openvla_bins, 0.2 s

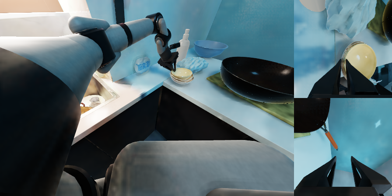R 596 -60 163, 86 -27 44, 4 -82 -57, 41. L 157 -167 523, 56 54 62, 62 22 -76, 12. Base. Camera 311, 0 -70 -72

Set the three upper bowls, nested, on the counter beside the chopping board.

128 128 128 128 128 128 119 129 128 129 128 128 128 0 128 128 128
